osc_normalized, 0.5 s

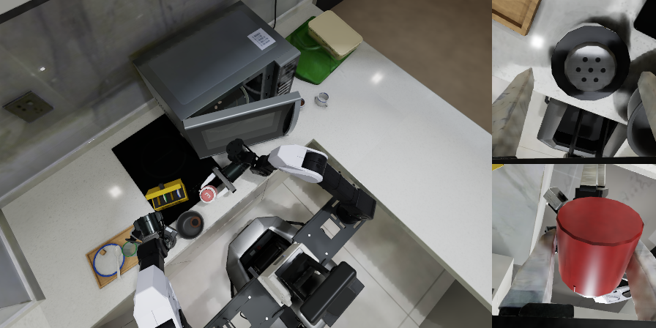R 390 40 113, 0 98 -18, -97 -5 -25, 56. L 376 266 47, 24 9 -97, 35 -94 0, 85. Camera 164 69 926, 26 -23 -94, -66 -75 0

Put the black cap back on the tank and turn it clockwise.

[0.000, 0.000, 0.000, 0.000, 0.000, 0.000, 0.68, 0.033, 0.006, -0.107, -0.001, -0.004, 0.000, -0.71]
